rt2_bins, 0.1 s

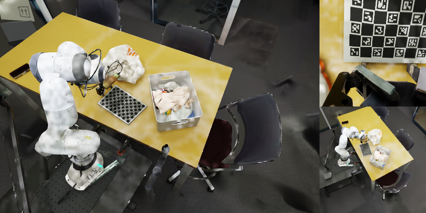R 460 266 1, 0 -5 -100, -100 3 0, 83. Camera -62 -489 1123, 47 26 -84, 52 -86 2

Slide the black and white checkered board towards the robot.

0 128 128 128 128 128 128 1
